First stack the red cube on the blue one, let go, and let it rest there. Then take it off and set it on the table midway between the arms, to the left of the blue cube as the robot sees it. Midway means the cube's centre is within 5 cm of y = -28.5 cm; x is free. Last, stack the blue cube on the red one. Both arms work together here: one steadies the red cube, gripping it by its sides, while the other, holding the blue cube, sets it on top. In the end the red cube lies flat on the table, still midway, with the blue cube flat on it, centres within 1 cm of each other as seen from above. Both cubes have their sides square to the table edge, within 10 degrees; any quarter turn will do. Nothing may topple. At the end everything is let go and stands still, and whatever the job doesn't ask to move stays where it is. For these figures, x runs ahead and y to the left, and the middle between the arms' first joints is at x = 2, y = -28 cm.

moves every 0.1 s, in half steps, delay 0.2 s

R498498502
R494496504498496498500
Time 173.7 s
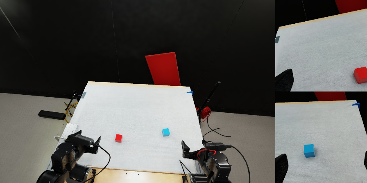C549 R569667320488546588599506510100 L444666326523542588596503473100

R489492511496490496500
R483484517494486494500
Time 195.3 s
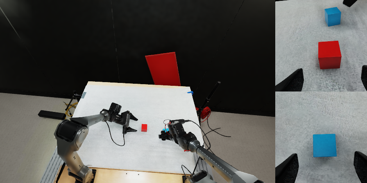C549 R550706347491584553599500516072 L505706360589545494493500400073

R496548526 L548530501501496486500
R497534520 L534518500502496492500
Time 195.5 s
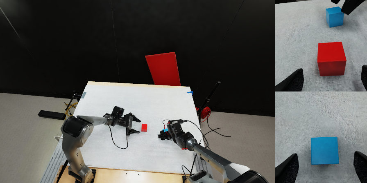C549 R550711349491584553599500516072 L510711360591541495494501400073

R499526512 L522512499
R498516506 L510508499
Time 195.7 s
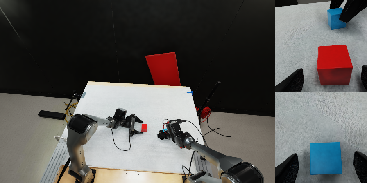C549 R550714351491584553599500516072 L514713361593537496495502400073

R500512502 L500508500
R500510500 L496508500
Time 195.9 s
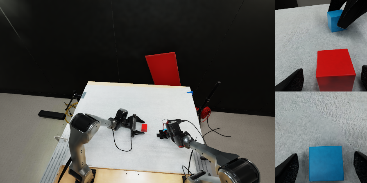C549 R550716353491584554599501516072 L517713360594535496494503400073

R500508500 L496508500
R500508498 L496508500
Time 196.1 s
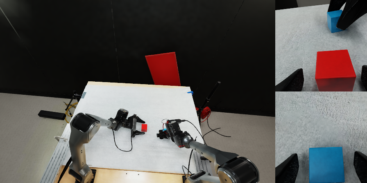C549 R550716353491584554599501516072 L517713360594535496495503400073

R500508498 L496508500
R500506500498500498460 L496506500498498502460
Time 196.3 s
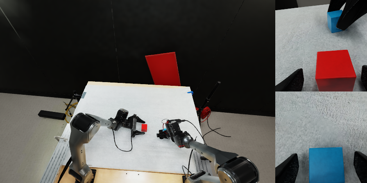C549 R550716353491584554599501516072 L517713360594535496495503400073

R500504500498500498460 L498504500498498500460
R500500500500500498468 L498504500498500500467
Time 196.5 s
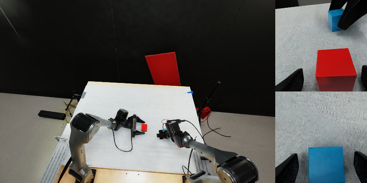C549 R550717352491584553599500516057 L517714360593536497496502400058

R498498502500500500487 L498502500500500500486
R500482502500500500488 L498502500500500500489
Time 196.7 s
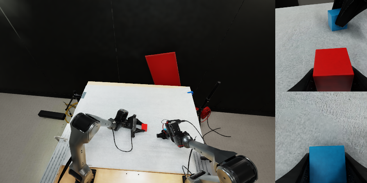C549 R550717352491585553599500516038 L517714360593536497496502400038

R500464502500500500488 L498502500500500500489
R498460502502486500488 L498502500500500500489
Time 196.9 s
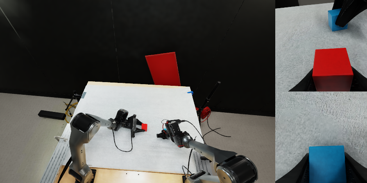C549 R550717352491585552599500516037 L517714360593535497496502400037

R498458502502474500490
R496460500502460500490
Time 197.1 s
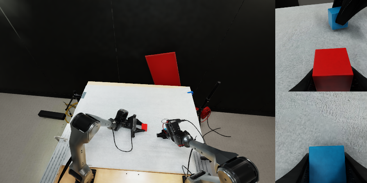C549 R550715352491585552599500517037 L517714360593535497496502400037

R492456500502454502490
R486454503502450502490
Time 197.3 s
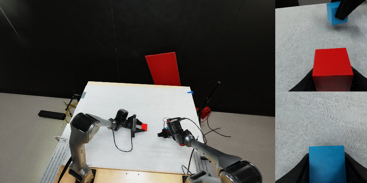C549 R550713352488585551597499524037 L517714360593535497496502400037

R482454505502448502490
R474456506502446502490
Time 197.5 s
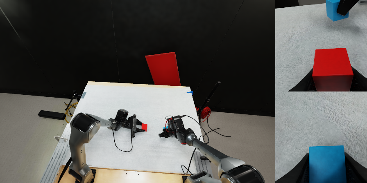C549 R549710352481585549593500537037 L517714360593535497496502400037

R470460506502446502490
R466466508502446502490
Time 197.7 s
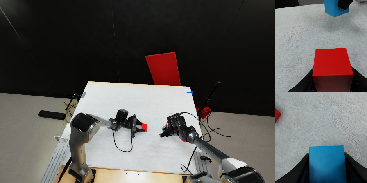C549 R547706353472585545585500553037 L517714360593535497496502400037

R464476508500448502490
R462486508498448502490
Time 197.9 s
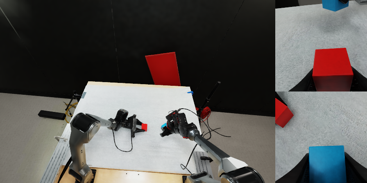C549 R545704354467584542578500563037 L517714360593535497496502400037

R460490508498448502490
R460494506498446500490
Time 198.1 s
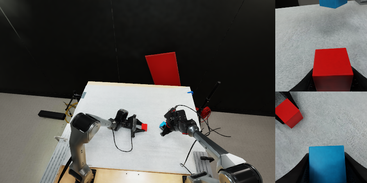C549 R542702355461584537568500573037 L517714360593535497496502400037

R460494506498446500490
R458496507498448502490
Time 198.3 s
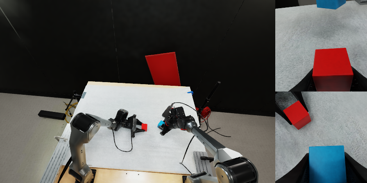C549 R539701356456584530557500582037 L517714360593535497496502400037

R460498504498452502490
R468498500498462502490
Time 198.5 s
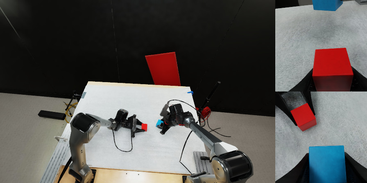C549 R537701357452585523544500590037 L517714360593535497496502400037

R472498498498466502490
R476498497498470502490
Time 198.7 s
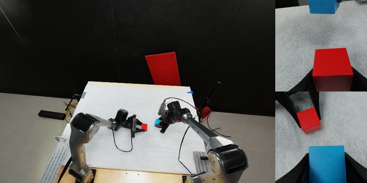C549 R534701358449585517533500595037 L517714360593535497496502400037

R476498497498470502490
R480498495498474502490
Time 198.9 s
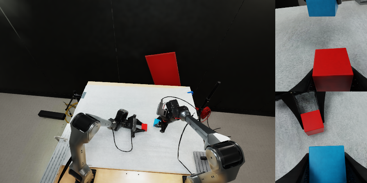C549 R532702359448585511522501597037 L517714360593535497496502400037

R480498495498474502490
R478498495496474502490
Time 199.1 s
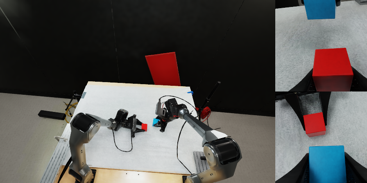C549 R531702359447585509517501599037 L517714360593535497496502400037

R482496495496478502490
R486496493498486504490
